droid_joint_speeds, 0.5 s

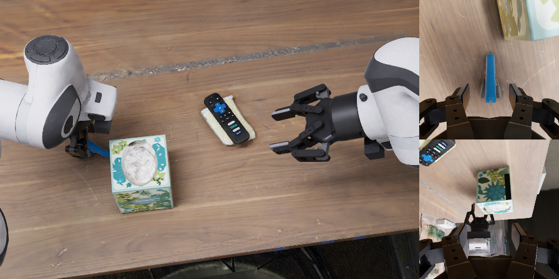R joints 18 -18 -22 -152 65 126 11, 432 -122 265, 21 79 -57, -97 26 0, 54. L joints 41 31 -42 -121 34 141 37, 569 244 69, 0 0 -100, -97 26 0, 48. Camera 11 68 1133, 44 -7 -90, -15 -99 0

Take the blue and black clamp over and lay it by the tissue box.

[0.00, 0.00, 0.00, 0.00, 0.00, 0.00, 0.00, 0.36, 0.17, -0.31, -0.22, 0.00, -0.35, -0.22, 0.22, 0.36]
